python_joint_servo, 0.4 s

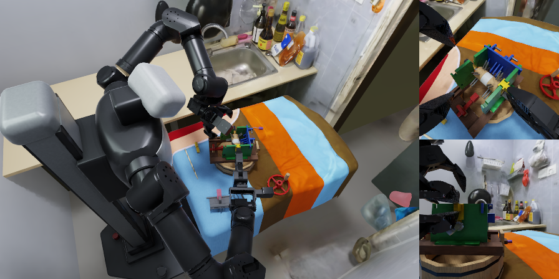R joints -44 -68 83 -112 -137 11 31, 386 -45 184, 41 91 -1, 0 -1 -100, 16. L joints 61 155 64 -124 142 54 68, 379 82 209, 50 10 -86, -80 -31 -51, 92. Camera 32 -555 1146, 23 53 -82, 92 -40 0
right.servo_j([-0.761, -1.181, 1.455, -1.955, -2.396, 0.185, 0.536])
right.gripper.move(0.016)
left.servo_j([1.073, 2.707, 1.125, -2.163, 2.472, 0.951, 1.178])
left.gripper.move(0.092)

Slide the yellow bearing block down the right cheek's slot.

right.servo_j([-0.760, -1.183, 1.454, -1.961, -2.389, 0.178, 0.534])
right.gripper.move(0.032)
